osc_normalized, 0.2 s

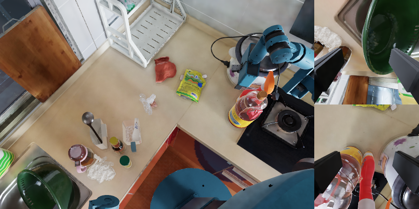R 394 -415 230, 1 -1 -100, 64 -77 1, 72. L 399 511 139, 43 -32 -85, 28 94 -21, 64. Camera 207 139 1074, 32 -22 -92, -56 -83 0

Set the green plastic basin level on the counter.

[0.000, 0.000, 0.000, 0.000, 0.000, 0.000, -1.00, 0.003, -0.002, -0.003, 0.000, 0.000, 0.000, -0.80]
